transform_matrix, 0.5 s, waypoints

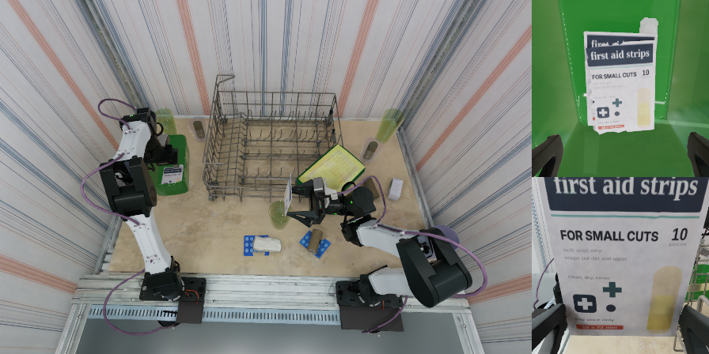R 198 -49 252, 0 99 11, 100 0 -2, 74. L 405 394 108, 5 -1 -100, 15 -99 2, 82. Camera -165 10 952, 54 1 -84, 2 -100 0
right matrix: 0.021 1.000 -0.003 0.198 -0.106 0.005 0.994 -0.049 0.994 -0.020 0.107 0.252; gripper: 0.074
left matrix: 0.987 0.153 0.054 0.405 0.154 -0.988 -0.013 0.394 0.051 0.021 -0.998 0.108; gripper: 0.082

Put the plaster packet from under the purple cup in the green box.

right matrix: 0.022 1.000 -0.004 0.198 -0.106 0.006 0.994 -0.049 0.994 -0.022 0.106 0.252; gripper: 0.069
left matrix: 0.895 -0.288 0.342 0.245 -0.156 -0.918 -0.364 0.281 0.418 0.273 -0.866 0.217; gripper: 0.091
